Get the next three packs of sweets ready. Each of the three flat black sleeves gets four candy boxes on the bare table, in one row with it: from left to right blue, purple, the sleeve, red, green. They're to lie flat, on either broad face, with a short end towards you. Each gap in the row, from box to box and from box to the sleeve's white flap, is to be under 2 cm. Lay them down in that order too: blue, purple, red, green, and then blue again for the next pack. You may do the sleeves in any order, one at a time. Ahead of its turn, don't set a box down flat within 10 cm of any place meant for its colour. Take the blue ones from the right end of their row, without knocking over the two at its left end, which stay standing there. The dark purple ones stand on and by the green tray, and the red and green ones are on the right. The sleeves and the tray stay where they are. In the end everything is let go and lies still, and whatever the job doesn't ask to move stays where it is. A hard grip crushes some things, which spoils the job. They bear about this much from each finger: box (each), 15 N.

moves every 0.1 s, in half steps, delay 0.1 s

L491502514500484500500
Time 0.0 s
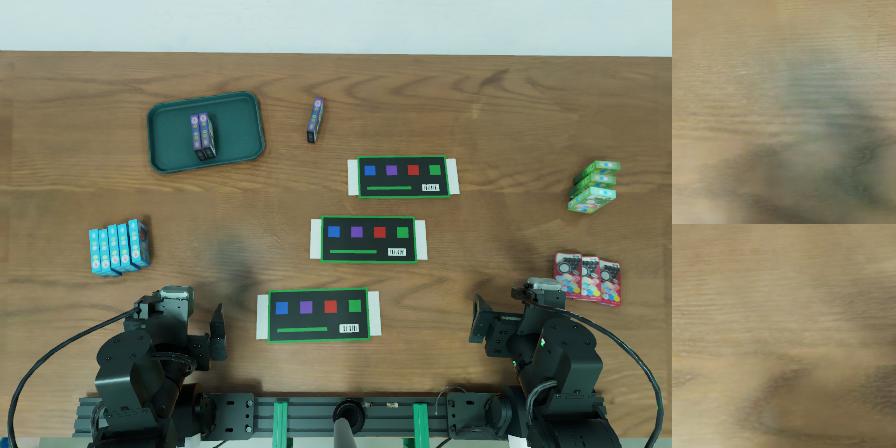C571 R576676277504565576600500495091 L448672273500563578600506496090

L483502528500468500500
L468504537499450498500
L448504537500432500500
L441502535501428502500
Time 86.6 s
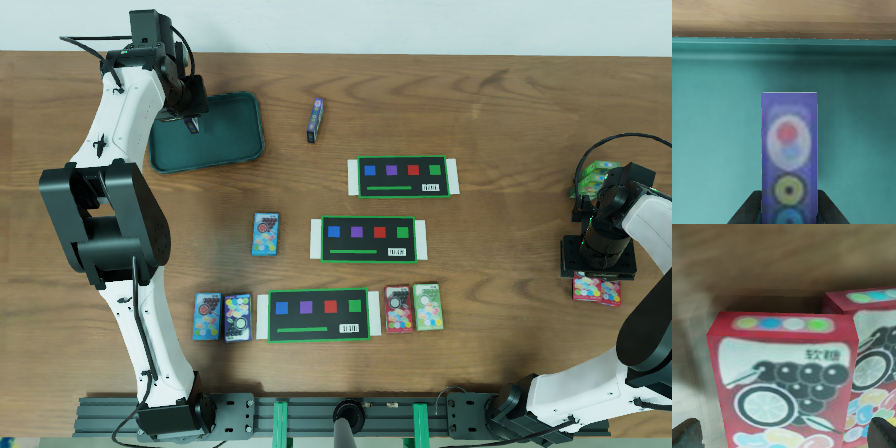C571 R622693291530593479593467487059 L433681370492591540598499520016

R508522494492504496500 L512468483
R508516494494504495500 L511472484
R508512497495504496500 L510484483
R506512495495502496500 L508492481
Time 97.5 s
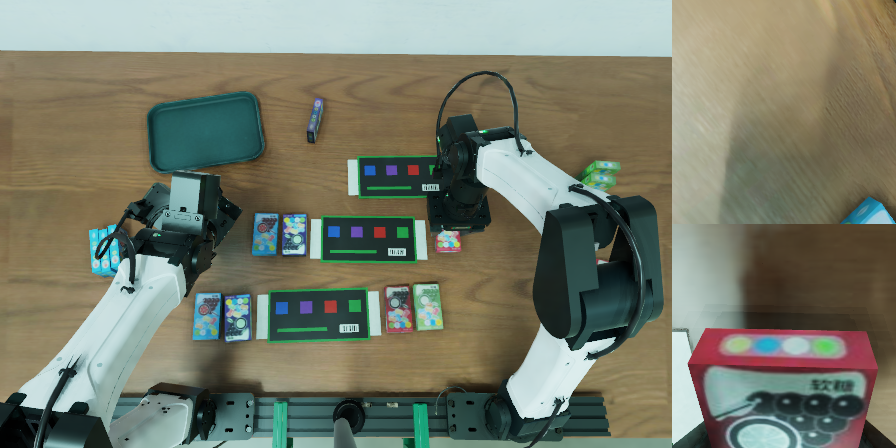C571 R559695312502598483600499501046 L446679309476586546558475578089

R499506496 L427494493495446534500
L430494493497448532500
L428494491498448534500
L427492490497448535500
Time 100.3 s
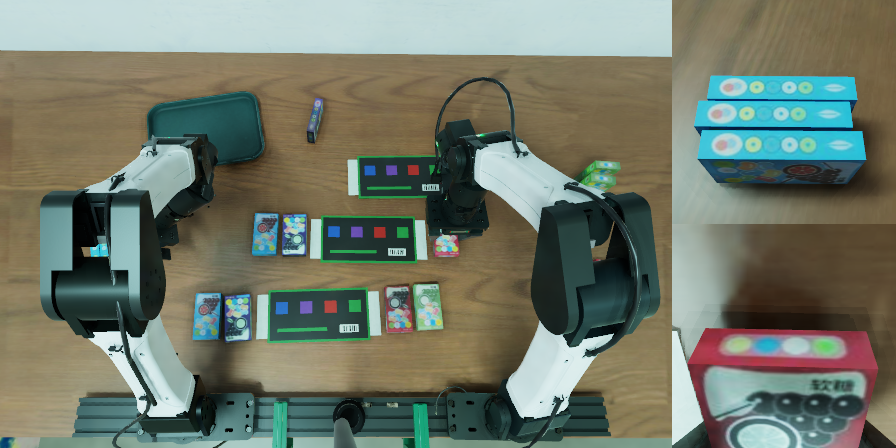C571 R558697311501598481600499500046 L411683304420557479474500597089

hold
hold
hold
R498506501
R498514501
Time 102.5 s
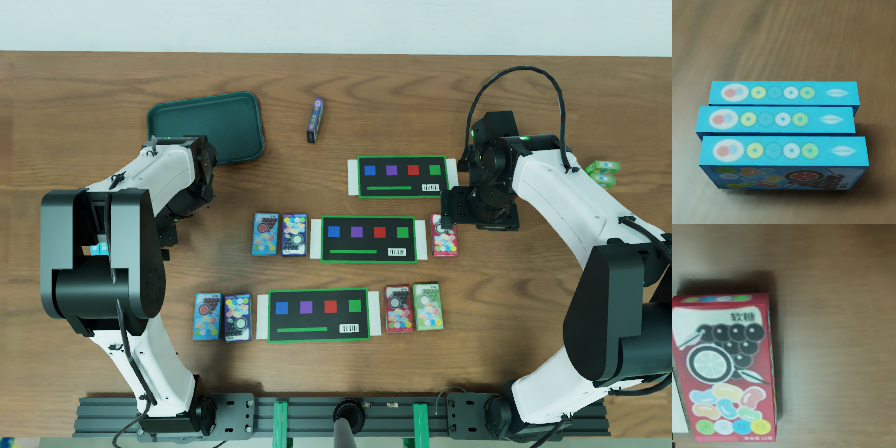C571 R568687313499600500600501497081 L410683304420556479474500597089

R590476497544498492500
R589476495544498492500
R585476496541498491500
R582476496542496493500
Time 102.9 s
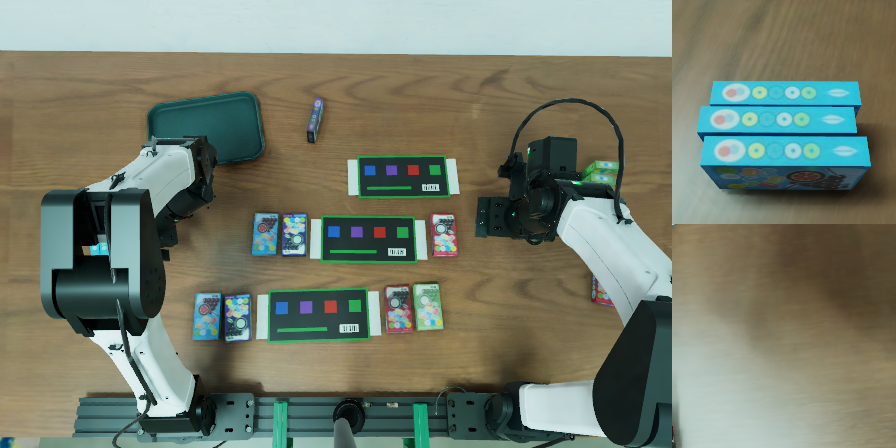C571 R583685313503597525600499493081 L410683304420556478474500597089

R578478497544496495500
R574478495544494495500
R572478496542494496500
R569480495543492497500
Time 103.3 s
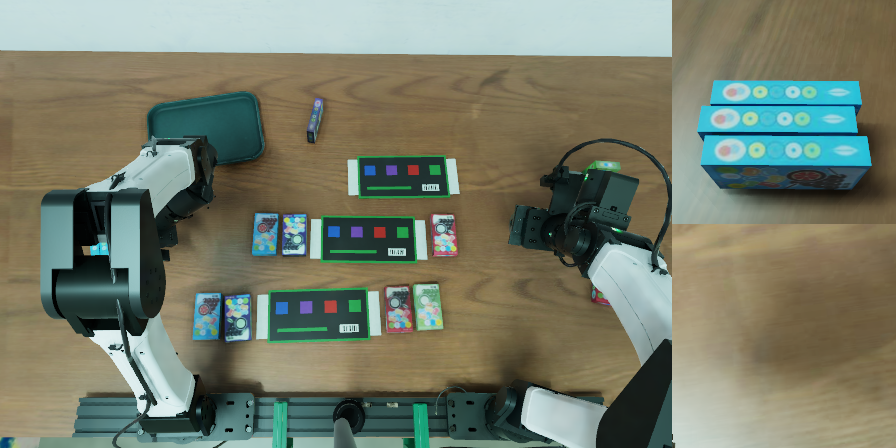C571 R599684313508588547599497488081 L410683304420556478474500597089

R566480498543492497500
R562480499543490497500
R557478499543490497500
R530486500528488501500
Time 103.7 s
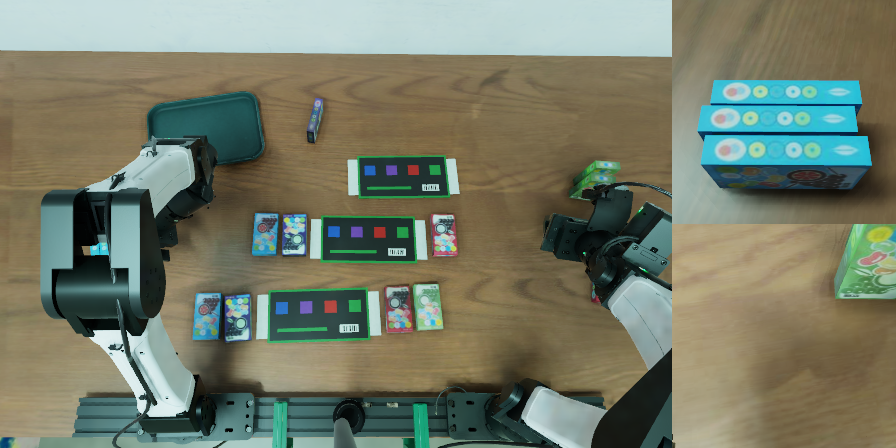C571 R614681314513572568599496484081 L410683304420556478474500597089

R520498497521488504500
R521496502524490502500
R530494500524494502500
R515500496518494504500
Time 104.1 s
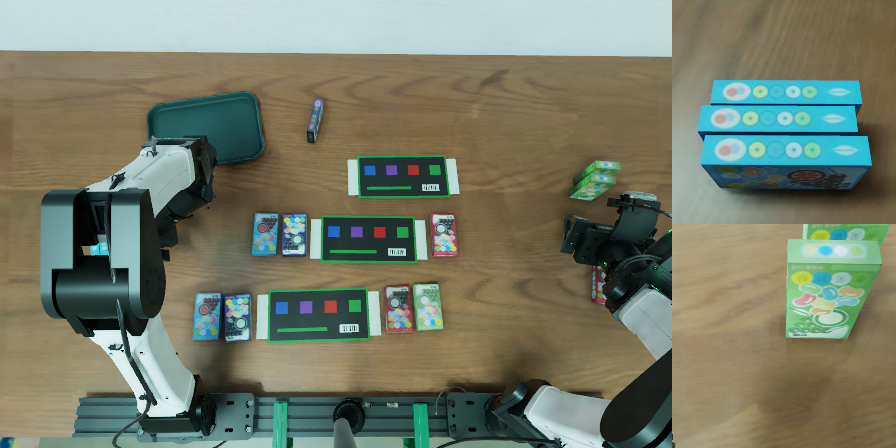C571 R622680314514561578599497485081 L410683304420556478474500597089

R508502504517494502500
R504502509517494502500
R503504510514496505500
R503506508512498506500
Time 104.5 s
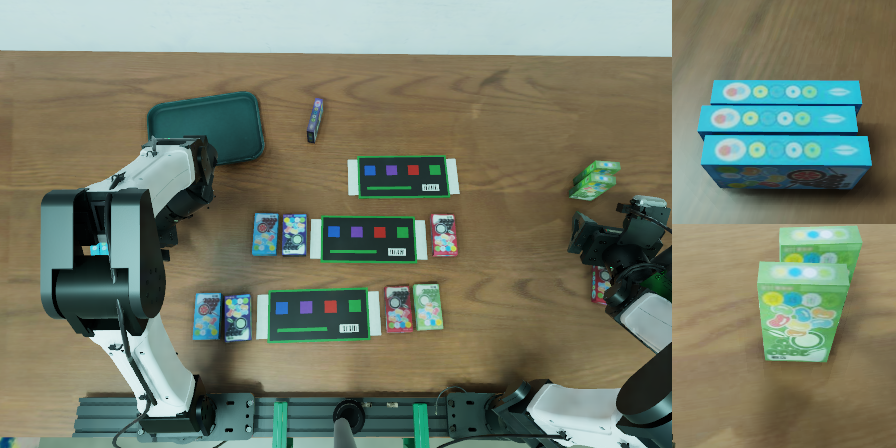C571 R625680315513553584599497486081 L410683304420556478474500597089

R504502509514498505500
R505504506512500506500
R505506506512500506500
R500504503508500507500
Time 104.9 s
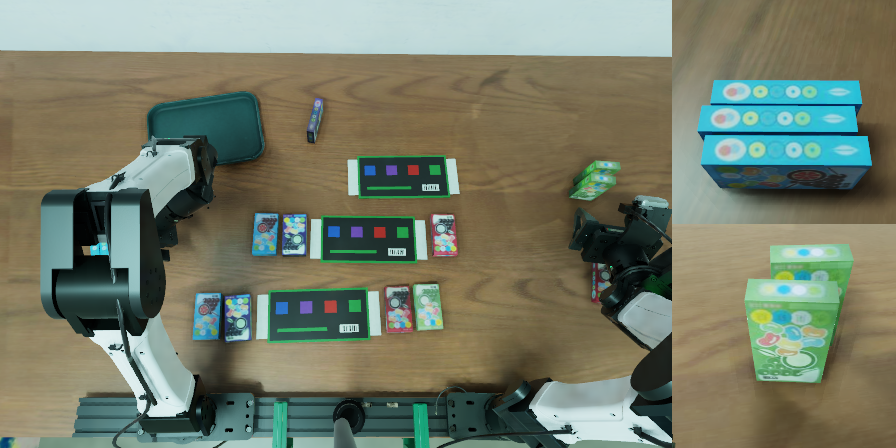C571 R627680318513547587599497487081 L410683304420556478474500597089

R496504498503500508500
R495498496502500506500
R498498497
R498498497
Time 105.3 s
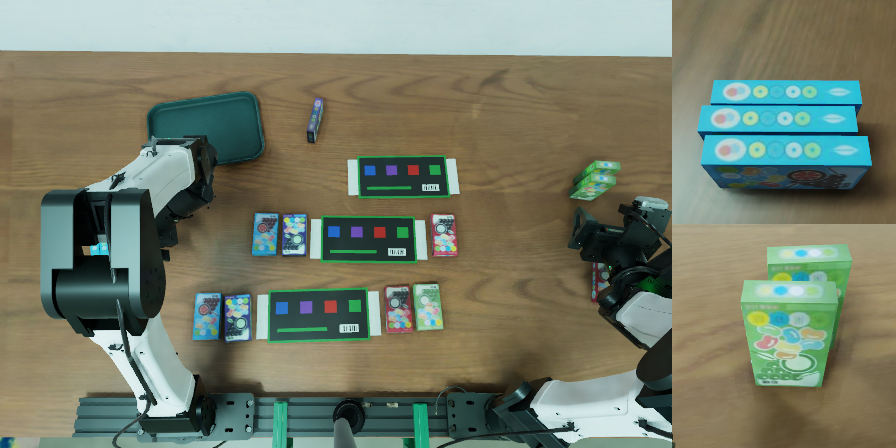C571 R627681318513545588599499486081 L410683304420556478474500597089

R498498497
R499496498
R499496498
R500496500
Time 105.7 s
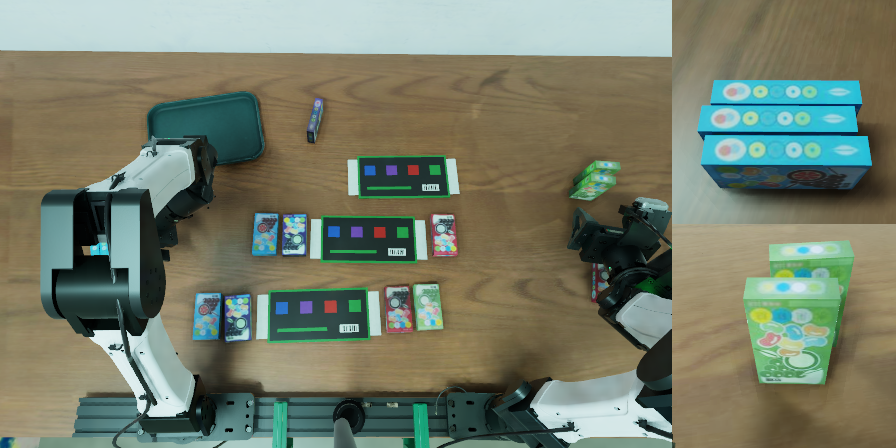C571 R627681318512545588599500486081 L410683304420556478474500597089

R502496499
R503496500
R501496502
R501496502
R501496502
R506504528
R511512554
